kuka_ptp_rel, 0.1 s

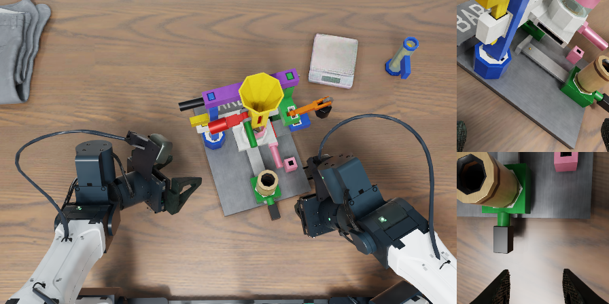R joints 30 62 34 -37 -8 16, 198 -112 96, 29 32 -90, 30 -92 -24, 37. L joints -1 71 22 2 48 11, 266 127 109, 46 -74 -50, -62 -67 41, 90. Camera 22 38 925, 33 0 -95, 0 -100 0

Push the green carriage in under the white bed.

R: PTP_REL {A1 5.42, A2 -0.38, A3 -2.12, A4 3.34, A5 4.47, A6 3.05}
R: GRIP(35.6)
L: PTP_REL {A1 -0.08, A2 -0.10, A3 -0.18, A4 0.34, A5 -0.14, A6 -0.34}
L: GRIP(90.9)
